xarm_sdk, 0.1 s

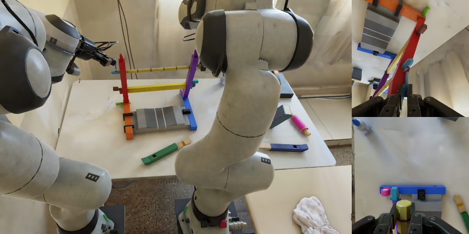R 556 -272 267, 1 1 -100, -100 -8 -1, 23. L 520 108 327, 41 -59 -69, 83 56 1, 10. Camera -317 -1 922, 66 -13 -74, -12 -99 7
right.set_servo_cartesian([556.1, -272.4, 266.7, -179.2, 0.2, -85.6])
right.set_gripper_position(223)
left.set_servo_cartesian([519.7, 107.9, 326.9, 179.1, 46.0, 123.3])
left.set_gripper_position(95)

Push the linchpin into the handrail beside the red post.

right.set_servo_cartesian([556.2, -272.4, 266.7, -179.2, 0.2, -85.6])
right.set_gripper_position(1)
left.set_servo_cartesian([518.6, 108.8, 317.4, 179.2, 45.4, 123.6])
left.set_gripper_position(3)
